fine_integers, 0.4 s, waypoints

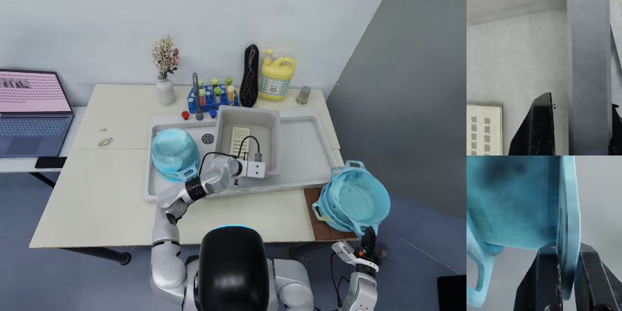R 117 -421 192, 90 -43 1, 0 1 100, 5. L 347 -90 145, 31 -57 -76, -89 11 -44, 15. Camera -21 27 868, 51 -7 -86, -4 -100 5
11696,-42067,19236,13766,8766,8678,498,34695,-9043,14549,17421,-22556,10266,1536

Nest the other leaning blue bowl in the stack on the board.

11901,-41968,18444,13888,8791,8647,0,34747,-9104,14536,17393,-22580,10142,32
